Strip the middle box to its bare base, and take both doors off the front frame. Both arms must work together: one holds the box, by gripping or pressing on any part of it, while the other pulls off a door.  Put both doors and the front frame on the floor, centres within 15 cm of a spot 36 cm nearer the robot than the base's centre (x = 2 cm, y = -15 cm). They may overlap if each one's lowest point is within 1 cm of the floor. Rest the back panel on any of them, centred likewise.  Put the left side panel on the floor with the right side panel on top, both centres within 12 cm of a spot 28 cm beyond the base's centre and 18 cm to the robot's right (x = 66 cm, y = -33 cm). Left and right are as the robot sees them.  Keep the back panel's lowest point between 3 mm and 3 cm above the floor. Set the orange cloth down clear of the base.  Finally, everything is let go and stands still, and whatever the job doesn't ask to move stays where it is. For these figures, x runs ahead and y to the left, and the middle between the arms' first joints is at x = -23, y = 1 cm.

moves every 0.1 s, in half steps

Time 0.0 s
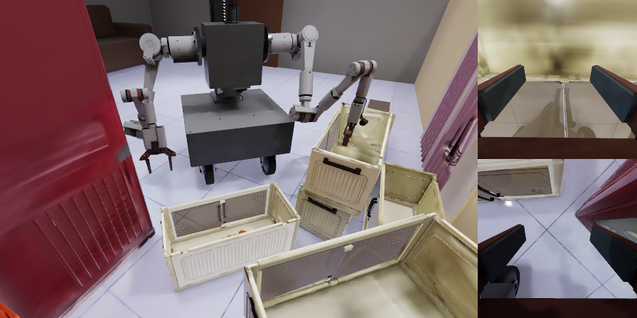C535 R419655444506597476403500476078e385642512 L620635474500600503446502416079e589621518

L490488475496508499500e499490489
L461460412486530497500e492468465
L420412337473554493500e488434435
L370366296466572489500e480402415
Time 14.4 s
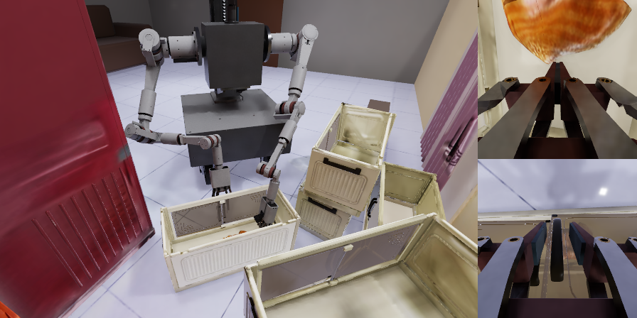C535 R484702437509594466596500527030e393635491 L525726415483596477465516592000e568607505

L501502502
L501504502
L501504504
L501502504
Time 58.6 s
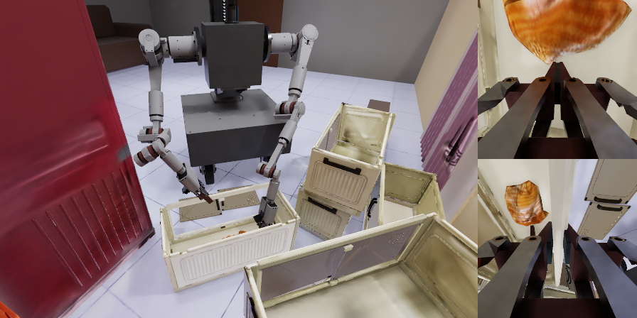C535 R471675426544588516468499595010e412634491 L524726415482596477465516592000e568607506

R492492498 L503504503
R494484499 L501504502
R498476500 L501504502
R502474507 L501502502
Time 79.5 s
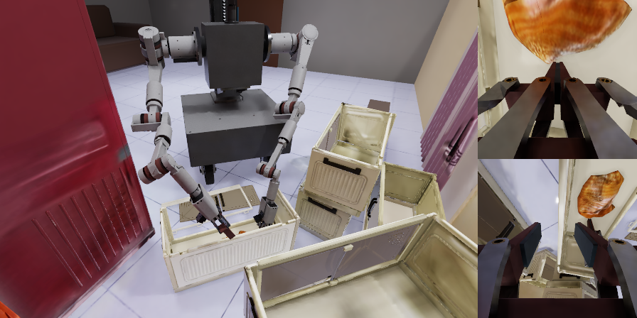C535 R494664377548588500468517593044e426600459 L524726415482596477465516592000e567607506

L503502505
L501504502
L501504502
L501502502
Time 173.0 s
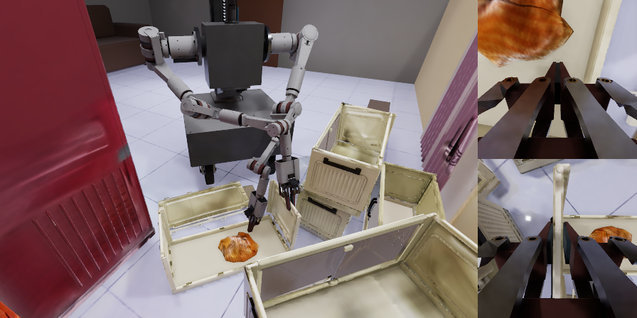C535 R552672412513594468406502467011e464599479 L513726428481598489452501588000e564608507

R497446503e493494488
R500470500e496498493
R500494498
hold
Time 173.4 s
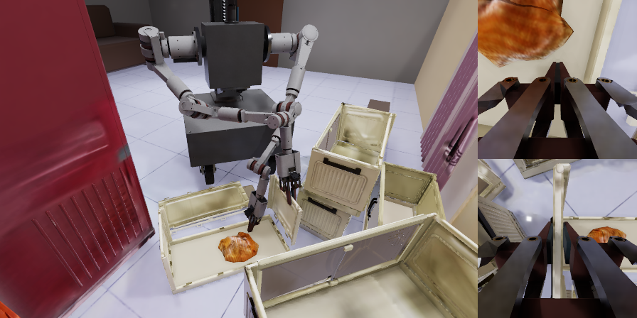C535 R552665412514594468406503467011e463598478 L513726428481598489452501588000e564608507

hold
hold
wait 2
R499500498500504498490e498502500
R497502489497514495490e497506503
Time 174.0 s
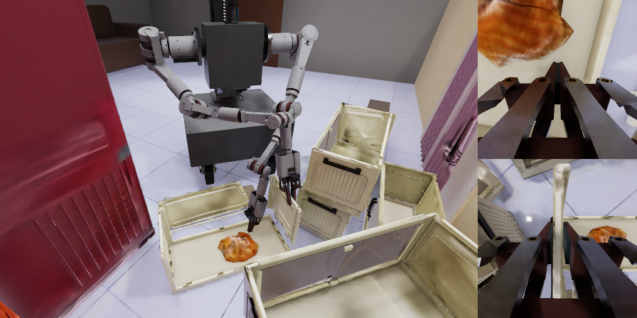C535 R552665411514593467405503470011e463598478 L513726428481598489452501588000e564608507

R496504476495526488490e495512505
R493508469496536484490e492516506
R489510462495542480490e492518508
R490508458493546478490e489522510
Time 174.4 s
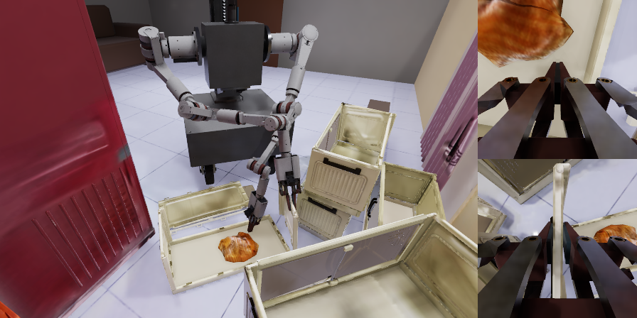C535 R550665403515589458401515497011e462601479 L513726428481598489452501588000e564608507

R486510457494548476490e491522512
R484508459494544474490e489524512
R485508463494540476490e487524511
R484506467495536480490e492516508
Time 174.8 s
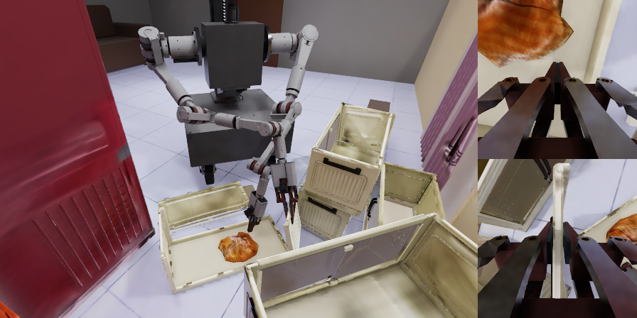C535 R548667395516585449408531524011e460605481 L513726428481598489452501588000e564608507

R487504476496526484490e494512507
R493502486497516489490e495510505
R497502495499506496490e498504501
hold
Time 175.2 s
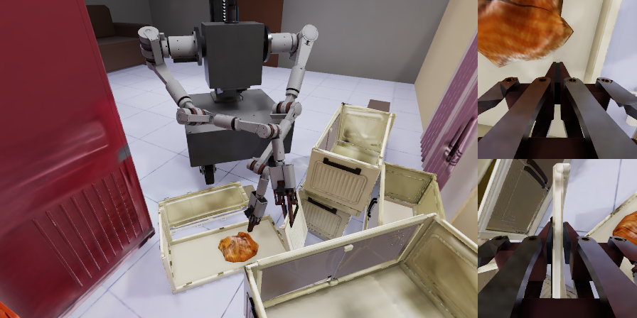C535 R546667392515582445415539535011e459607482 L513726428481598489452501588000e564608507

hold
hold
hold
R492504492500504498490e496502499
R472512470497512495490e485508494
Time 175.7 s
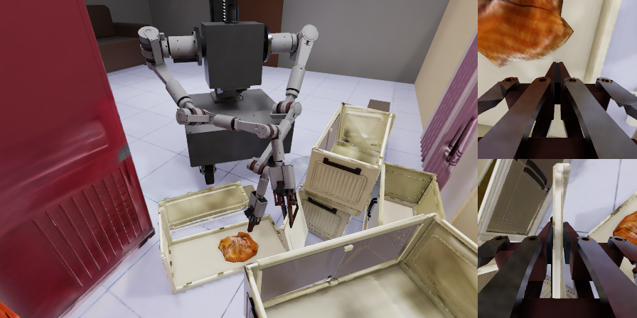C535 R546667391516582445415540535011e459607482 L513726428481598489452501588000e564608507

R444524443492522492490e470514488
R414538416488530489490e457522483
R389546400487536484490e445526480
R368550392486540482490e437528480
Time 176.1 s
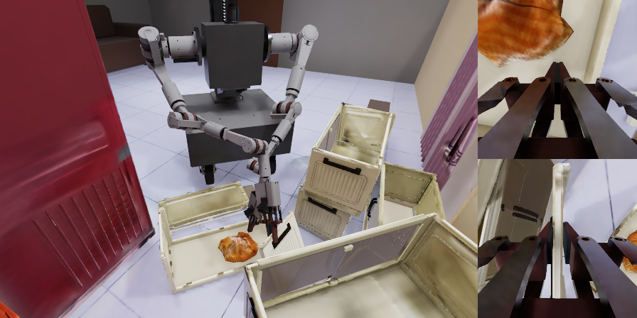C535 R527674372510575435432553551011e449612478 L513726428481598489452501588000e564608507

R352554392482540481490e429530480
R343552396480538481490e422530482
R336550405482536481490e421528484
R338546416483532479490e422524489
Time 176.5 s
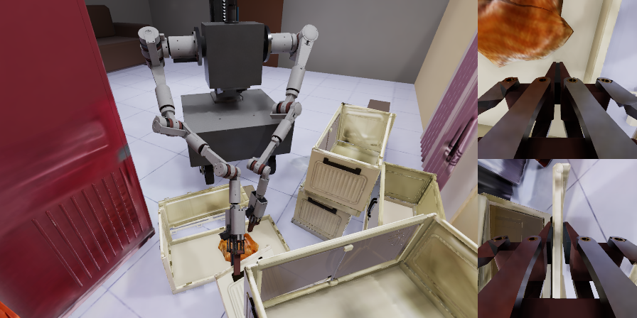C535 R494685350501564423458570558011e433617475 L513726428481598489452501588000e564608507

R346542430484528482490e425524493
R361536444486522484490e435518496
R385530458489518487490e445514498
R414522474492512490490e457510497
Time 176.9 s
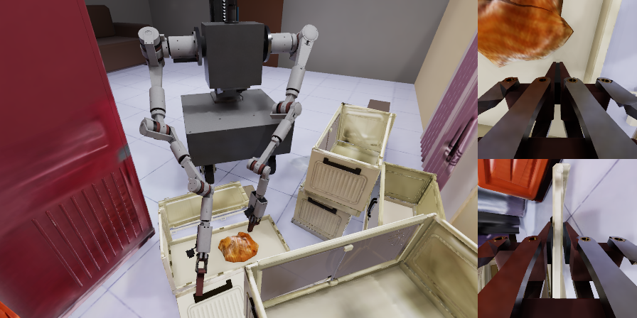C535 R468692340496557418476579556011e421621474 L513726428481598489452501588000e564608507

R448512485495506495491e473506499
R479504495e492502500
hold
hold
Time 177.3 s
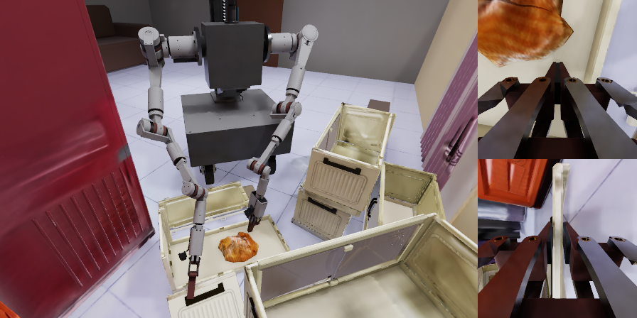C535 R463694339495556417478580555011e418622474 L513726428481598489452501588000e564608507

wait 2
R500508500e508498500
R500522498e516496500
R502524500e519494499
R504512501e509498498
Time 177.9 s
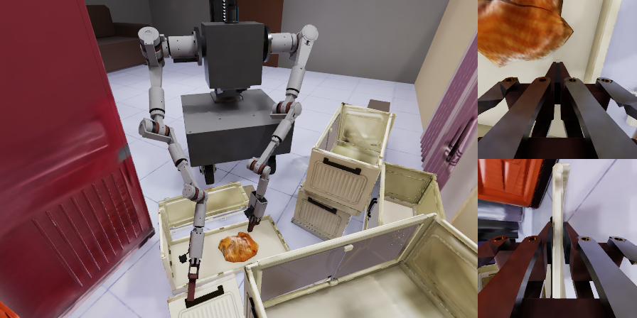C535 R463698339495556417478580555011e420622474 L513726428481598489452501588000e564608507

hold
hold
hold
hold
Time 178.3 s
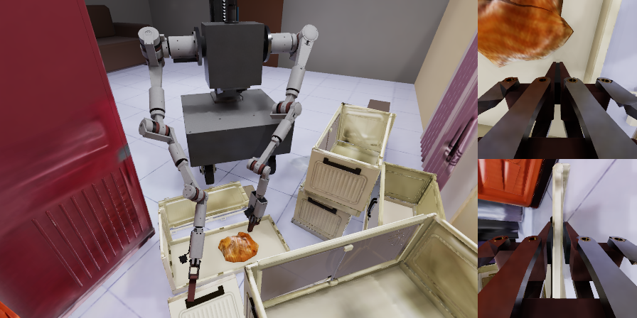C535 R463698339495556417478580555011e421622474 L513726428481598489452501588000e564608507

R499510506500500500535
R496522509500500500535
R495526511501500502529
R495528513501500502511
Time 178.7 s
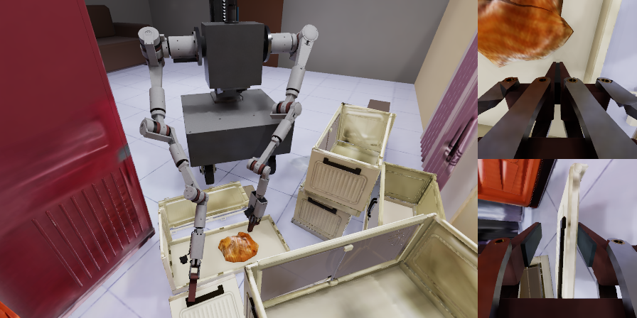C535 R463700340495555417478581555043e421622474 L513726428481598489452501588000e564608507

R495526511
R498518510
R495518511502500500500
R494522515
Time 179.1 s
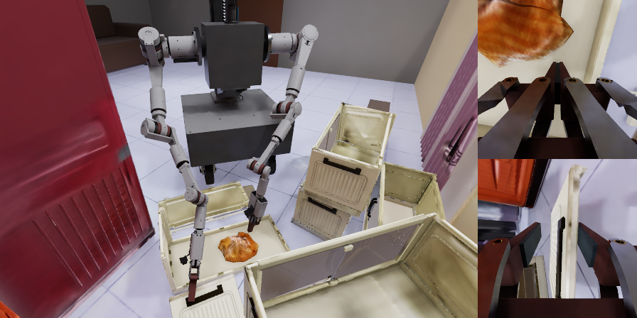C535 R462705342495556417478580556044e421623475 L513726428481598489452501588000e564608507

R494524517501500502500
R494524517
R494524517502500500500
R494524517
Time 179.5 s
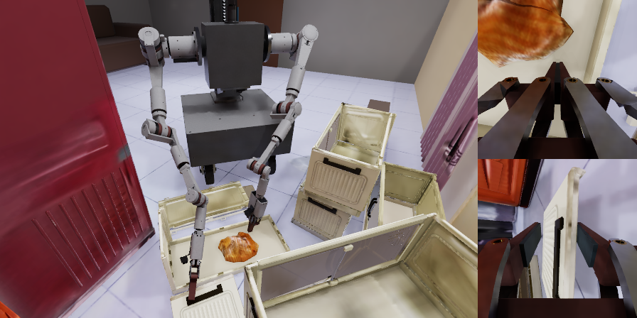C535 R461709345494556418478580556044e421624477 L513726428481598489452501588000e564608507

R492522515
R496512509
R495506511503500503500
R494502515505500503500
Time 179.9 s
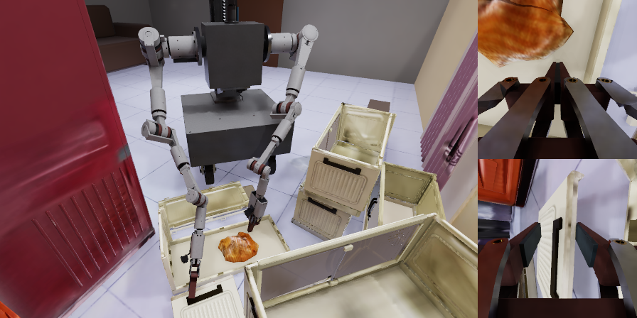C535 R460711348494558419477579557044e420626479 L513726428481598489452501588000e564608507

R492502516
R492502515504500501500
R492504515
R495500511502500500500
